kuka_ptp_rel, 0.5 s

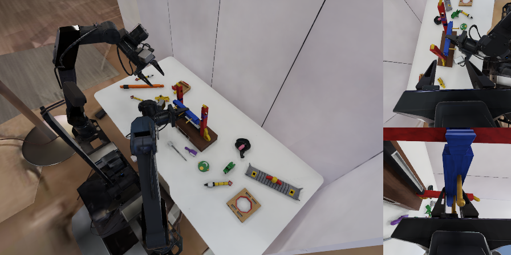R joints 58 140 -72 -52 -74 -75, 396 -4 171, 95 -29 -7, 7 2 100, 27. L joints -15 106 -99 49 -37 57, 347 134 303, 25 -68 -69, -97 -18 -18, 69. Camera 30 -471 900, 37 43 -82, 76 -65 0

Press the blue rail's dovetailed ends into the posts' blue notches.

R: PTP_REL {A1 -0.15, A2 0.00, A3 0.32, A4 -0.25, A5 0.09, A6 -0.11}
R: GRIP(0.0)
L: PTP_REL {A1 -0.92, A2 -0.34, A3 2.09, A4 -3.56, A5 -0.02, A6 -1.76}
L: GRIP(70.4)
